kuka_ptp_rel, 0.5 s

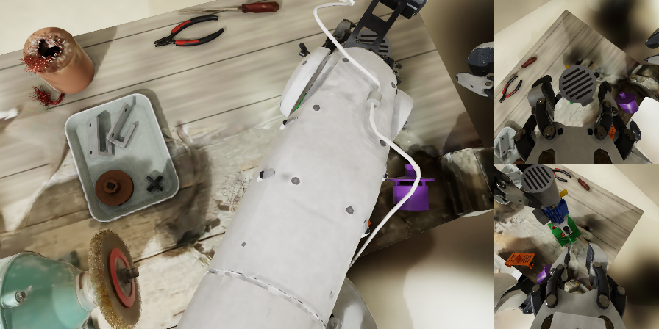R joints 79 -8 -57 -109 13 -12 51, 475 -315 231, 63 45 -63, 58 -81 0, 31. L joints -53 -99 48 -69 -64 -6 -22, 543 -168 237, 47 -58 -67, -78 -63 0, 81. Camera 344 107 703, 19 -11 -98, -31 -95 4

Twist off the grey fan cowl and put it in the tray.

R: GRIP(29.6)
L: PTP_REL {A1 1.14, A2 0.77, A3 -1.64, A4 0.31, A5 2.14, A6 0.92, A7 -0.56}
L: GRIP(27.2)
